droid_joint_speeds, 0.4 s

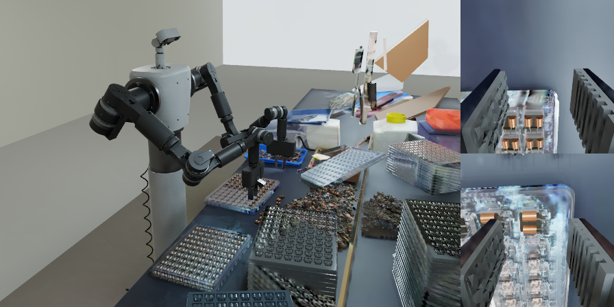R joints -36 86 33 -78 47 106 65, 475 -99 81, 0 0 -100, -14 -99 0, 33. L joints -116 -98 124 -100 -11 125 -123, 511 255 91, 0 -1 -100, 99 -12 0, 33. Camera 945 -1677 874, -32 88 -34, 94 34 0

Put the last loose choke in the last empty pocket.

[0.02, 0.00, 0.01, -0.01, 0.01, 0.02, 0.01, 0.60, 0.00, 0.00, 0.00, 0.00, 0.00, 0.00, 0.00, 0.60]
